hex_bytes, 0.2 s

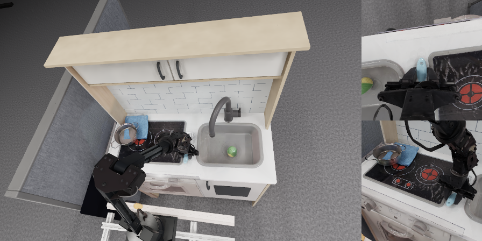R -126 744 280, 0 100 0, -97 0 24, 19. Camera 764, -17 85 50, 98 19 0

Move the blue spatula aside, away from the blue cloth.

7F07F2831800800800C7B
